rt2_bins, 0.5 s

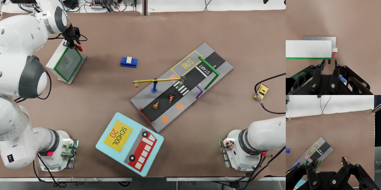R 576 -576 458, 2 -1 -100, -6 -100 1, 84. L 560 429 175, -1 -3 -100, 93 -37 0, 35. Camera -80 21 1045, 34 1 -94, 0 -100 -1

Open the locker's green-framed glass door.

0 128 128 128 128 128 128 0 128 128 128 128 128 128 148
